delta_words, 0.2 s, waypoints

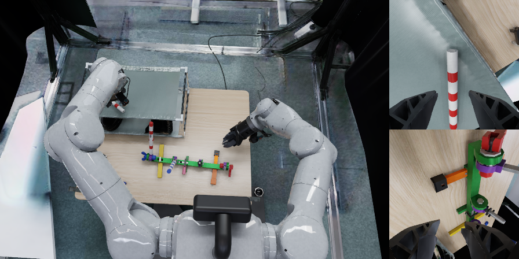R 129 1197 439, -66 70 -26, -20 -50 -84, 31. L -332 1043 565, -19 97 15, -65 -1 -76, 37. Camera 1304, 0 92 38, 100 0 0

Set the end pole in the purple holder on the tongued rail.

R away 1 open 1 L left 3 away 2 tipaway 0 open 1
